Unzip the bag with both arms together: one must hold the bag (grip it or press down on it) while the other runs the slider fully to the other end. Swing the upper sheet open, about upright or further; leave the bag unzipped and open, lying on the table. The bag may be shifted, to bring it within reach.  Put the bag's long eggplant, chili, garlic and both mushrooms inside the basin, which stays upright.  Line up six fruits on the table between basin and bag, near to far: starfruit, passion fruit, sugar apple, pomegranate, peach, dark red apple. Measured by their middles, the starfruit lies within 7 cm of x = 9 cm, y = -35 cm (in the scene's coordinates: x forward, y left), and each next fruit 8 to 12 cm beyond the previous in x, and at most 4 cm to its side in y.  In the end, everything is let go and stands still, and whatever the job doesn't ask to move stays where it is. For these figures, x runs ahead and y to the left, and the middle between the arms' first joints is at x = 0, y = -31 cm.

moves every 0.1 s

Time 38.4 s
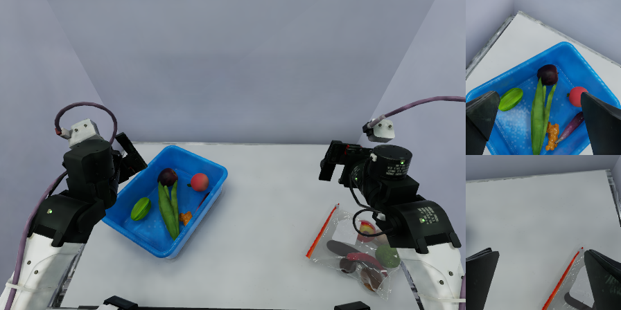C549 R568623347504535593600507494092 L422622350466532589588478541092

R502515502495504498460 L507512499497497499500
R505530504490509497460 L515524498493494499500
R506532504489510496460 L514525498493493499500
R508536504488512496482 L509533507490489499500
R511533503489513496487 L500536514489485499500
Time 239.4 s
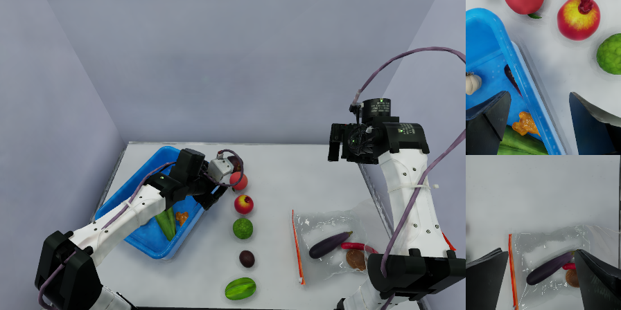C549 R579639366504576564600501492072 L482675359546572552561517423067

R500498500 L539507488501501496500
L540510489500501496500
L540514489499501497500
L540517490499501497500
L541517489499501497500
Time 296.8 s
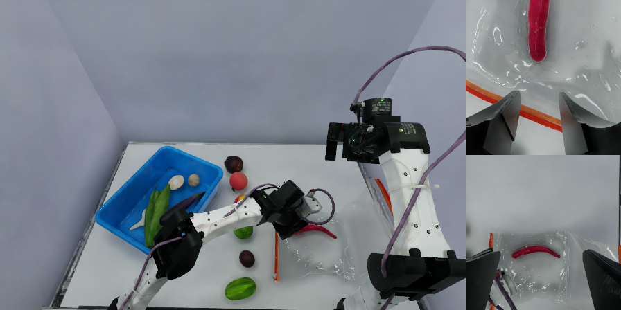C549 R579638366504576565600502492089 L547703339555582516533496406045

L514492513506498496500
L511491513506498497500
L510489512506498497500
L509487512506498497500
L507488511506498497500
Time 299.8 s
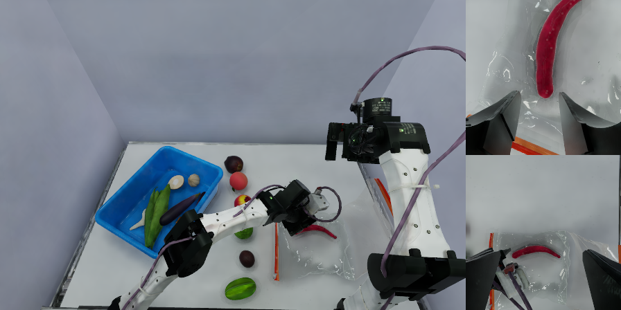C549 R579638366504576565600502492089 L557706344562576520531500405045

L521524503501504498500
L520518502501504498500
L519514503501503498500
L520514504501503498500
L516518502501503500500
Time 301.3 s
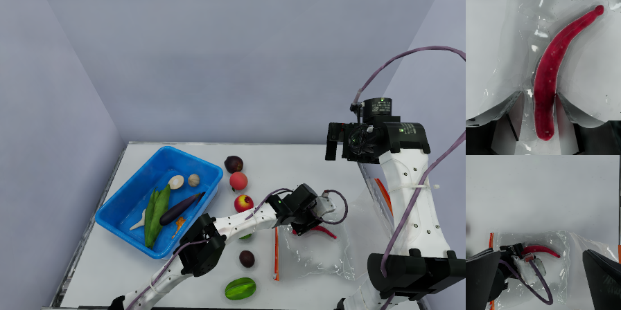C549 R579638366504576565600502492089 L566712346565573520529500404030

L503514497499502502478
L501512497499502502493
L497512496499501503478
L496511496498501503479
L496511496498501503480
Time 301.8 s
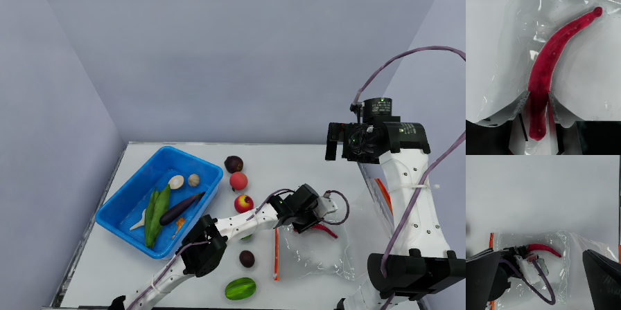C549 R579638366504576565600502492089 L567712347566572520528501404020

L496511496498501503490
L496511497498500503490
L496511497498500503490
L496510497498500503490
L496510497498500503490
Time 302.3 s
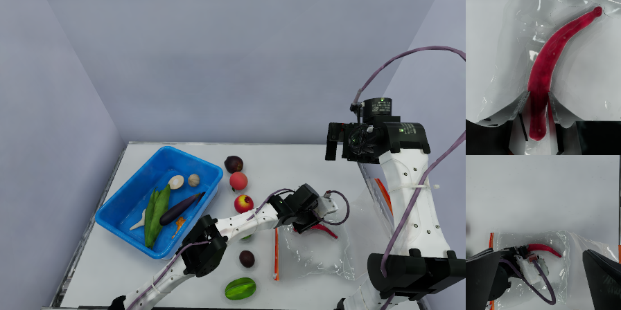C549 R579638366504576565600502492089 L567712347566572520528501404020

L496510497498500503490
L496510497499500503490
L496510497
L496510497
L496510497
L496510497
L496509497
L496509497
L498500498
L500489500
L497476498
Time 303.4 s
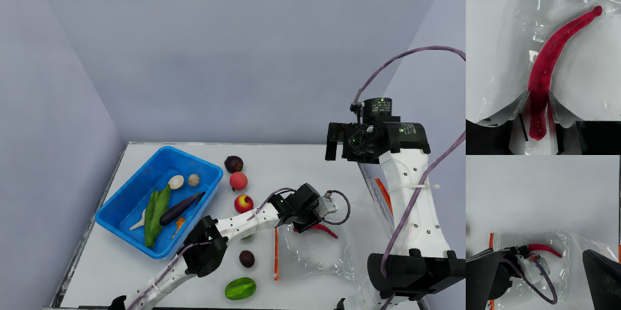C549 R579638366504576565600502492089 L567712347565574519527500404020

L493462496
L485445497
L480427500
L484427503502499496490
L490428506504499493490
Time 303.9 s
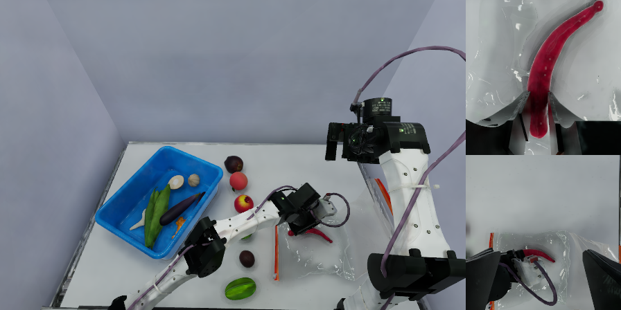C549 R579638366504576565600502492089 L561712342556582512526497404020

L502429510507499489490
L507429513508498487490
L509429515509498486490
L509429516509498486490
L510430515509498486490
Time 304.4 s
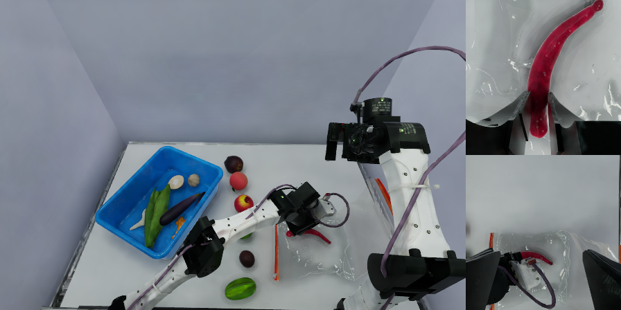C549 R579638366504576565600502492089 L560710341555583512526496403020

L495422518509498486490
L479420520508498488490
L464432521505495492490
L459451521503492495490
L464475517501492499490
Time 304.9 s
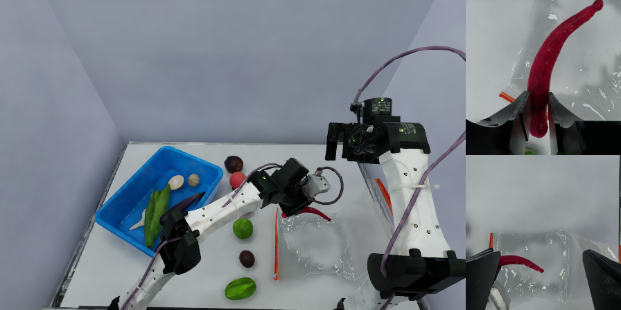C549 R579638366504576565600502492089 L551683348563575521531500405020

L463492511499492502490
L462496510498492502490
L461494510498492502490
L459485516500491500490
L458480517501490499490
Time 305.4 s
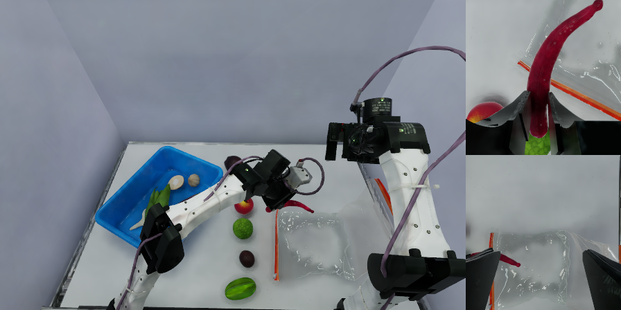C549 R579638366504576565600502492089 L537680352559577524538499408020

L460486513500491500490
L458489513500492501490
L458491513500492501490
L458495511499492502490
L456495511498492502490
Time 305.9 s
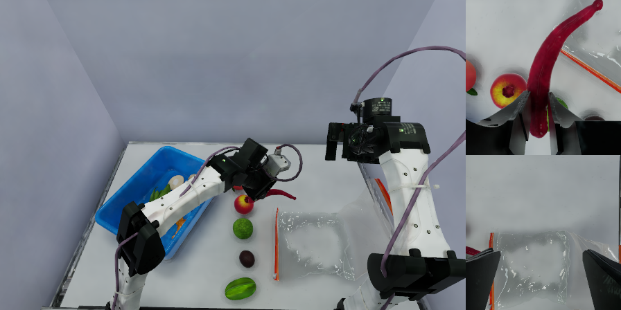C549 R579638366504576565600502492089 L522674358557576530548499412020

L455493511498493502490
L458495509498494502490
L456496508498494503490
L455496506497495503490
L459498504497496503490
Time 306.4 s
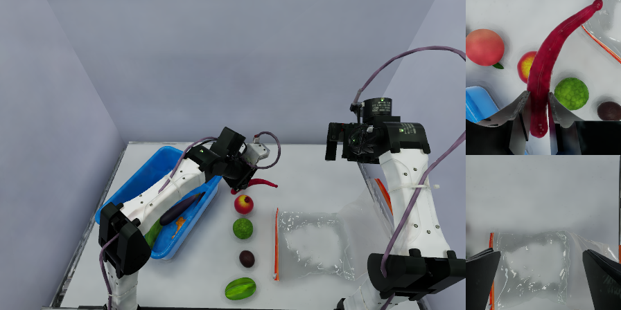C549 R579638366504576565600502492089 L507668364553577536556500417020

L457497505497495502490
L455498505497495502490
L458499504496496502490
L457497505497496502490
L457497505496496502490
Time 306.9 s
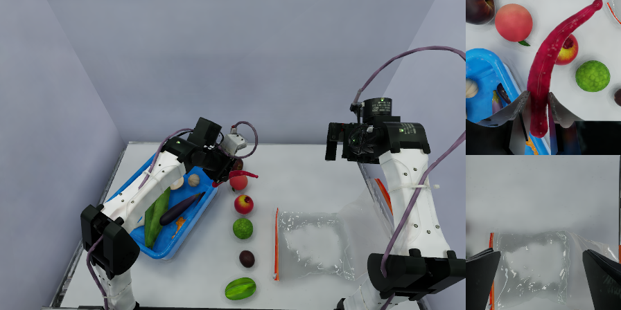C549 R579638366504576565600502492089 L491665369549578539563500422020

L461496504497496502490
L459494505497495502490
L459490507498495501490
L462487507499496500490
L460487509500495500490
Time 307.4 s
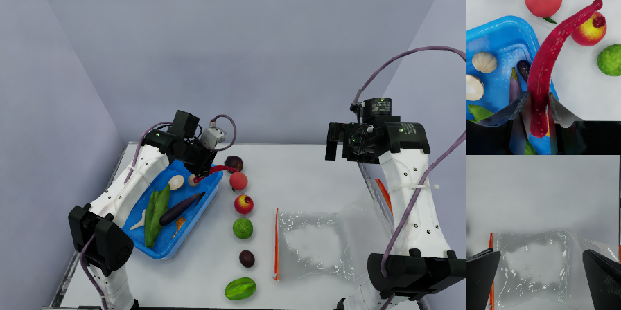C549 R579638366504576565600502492089 L474663373543581540569499428020

L459491509500495501490
L462494507500495501490
L461500508500494501490
L461505509499493501490
L464508508499493500490
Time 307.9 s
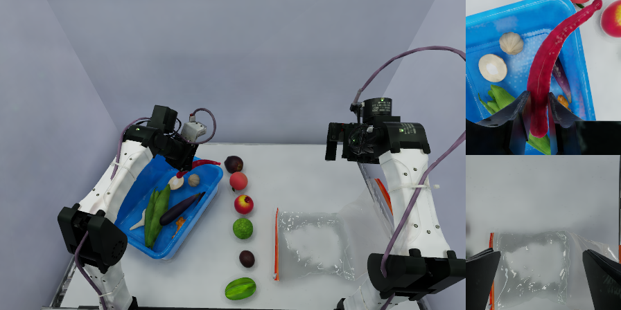C549 R579638366504576565600502492089 L459662378537581544576501435020

L467520507499495500490
L470531505
L476536504
L481539507
L486540509
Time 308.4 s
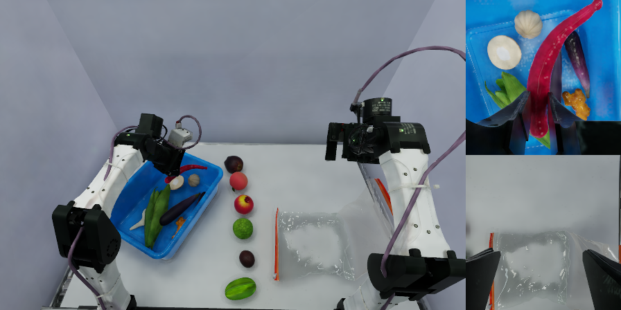C549 R579638366504576565600502492089 L447673379534584543579499439020

L491538508503501499490
L494541507503501499490
L497541507504501498490
L498540507504501498490
L498542506504501498490
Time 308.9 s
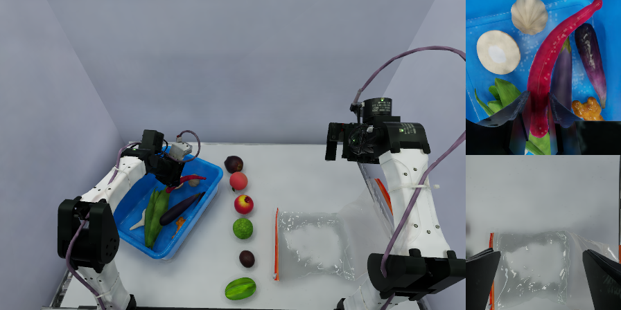C549 R579638366504576565600502492089 L445689379534584542579499438020

L499543507504501499490
L500543507504501499490
L500548505
L500553505
L500546503
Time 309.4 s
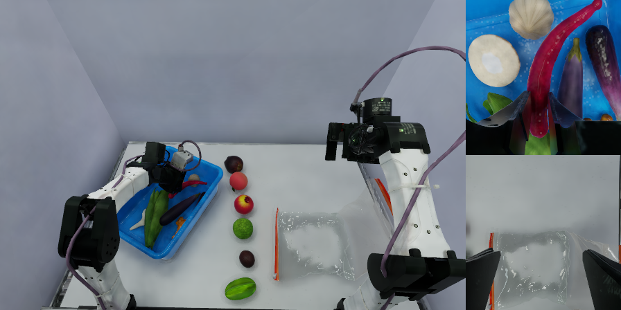C549 R579638366504576565600502492089 L445701380535581546578501438020

L500536502
L500523501498500499518
L500516501499500499518
L500517498498500499517
L499517497497500499500
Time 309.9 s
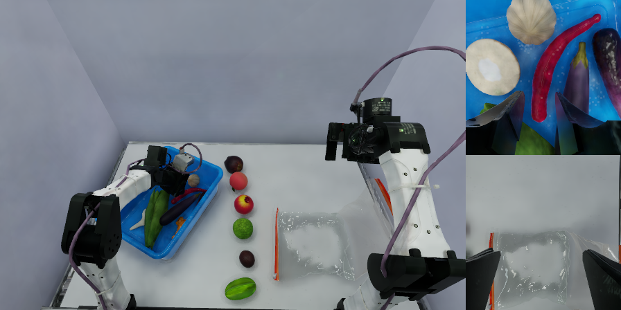C549 R579638366504576565600502492089 L445704382535580548578502438037

L497505493496500499500
L495491489496500499500
L494476488
L494466487
L489448482501497500500
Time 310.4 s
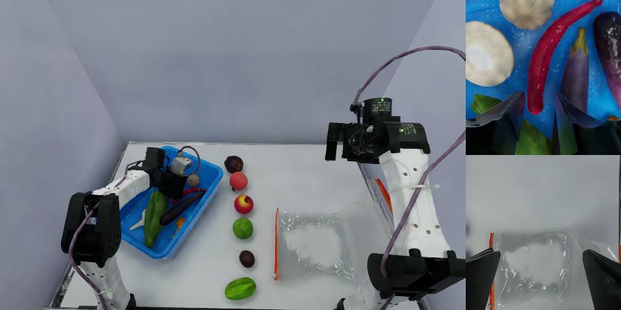C549 R579638366504576565600502492089 L443706378535584542579498439037

L484433478503494500500
L479424474504490500500
L477425470503486500500
L476431467500480501500
L475437464498476501500
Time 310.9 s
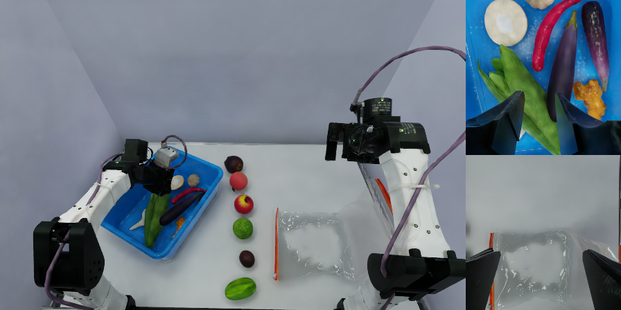C549 R579638366504576565600502492089 L437683370531581549585500447037

L473439462497474501500
L472439460497473501500
L471438459497472502500
L471438458497472502500
L478455466497478502500
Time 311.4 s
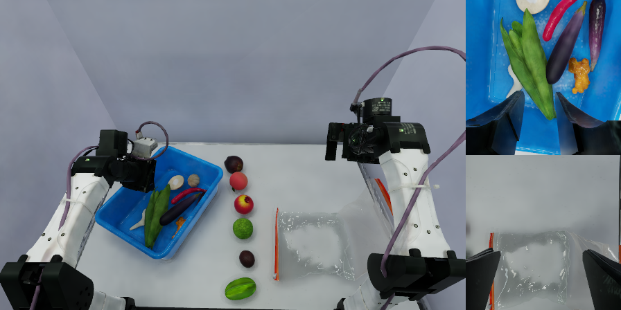C549 R579638366504576565600502492089 L428663359517582555596500471037

L484473475497484501500
L491489482497490501500
L494494488497493501500
L494493492499494502500
L494492494500495502500
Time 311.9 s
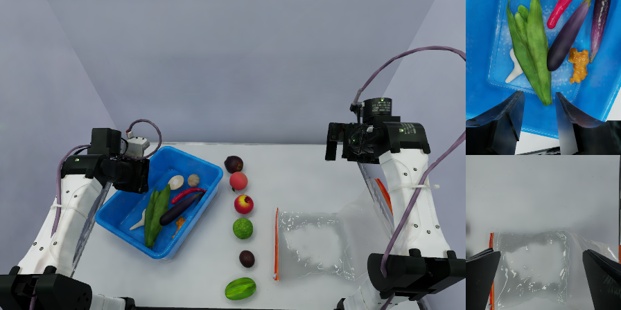C549 R579638366504576565600502492089 L426660355512584553598499479037

L495491496501496502500
L497490498502497501500
L498491499503499501500
L500494500
L500498500
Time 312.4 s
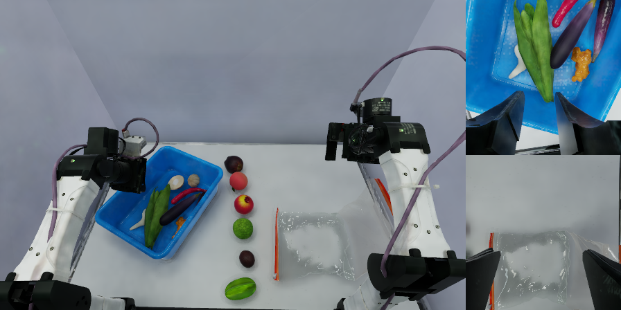C549 R579638366504576565600502492089 L425658353509583555598501483037

hold
L501502502
L501502502
L501502502
L501502502
L501502502
L501502502
L501502502
L501502502
L501502502
L501502502
L501502501
L501502501
L501502500
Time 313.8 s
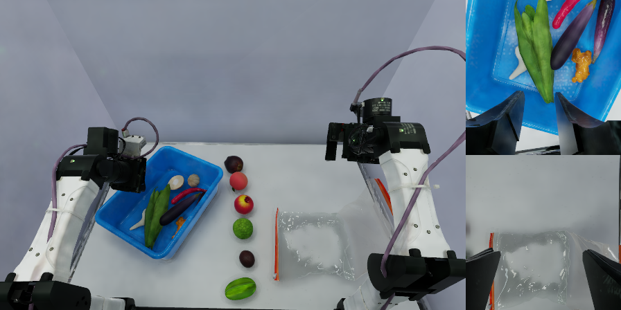C549 R579638366504576565600502492089 L424657354509583555598501483037

hold
hold
hold
hold
hold
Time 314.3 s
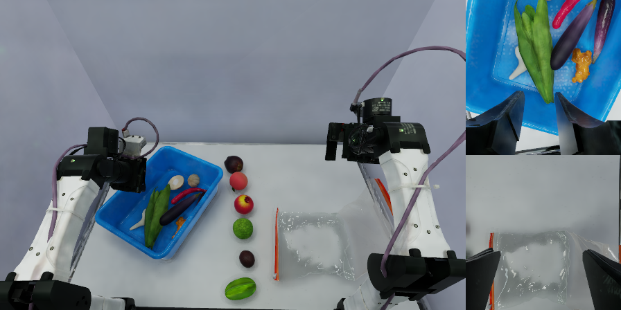C549 R579638366504576565600502492089 L424658354509583555598501483037

done
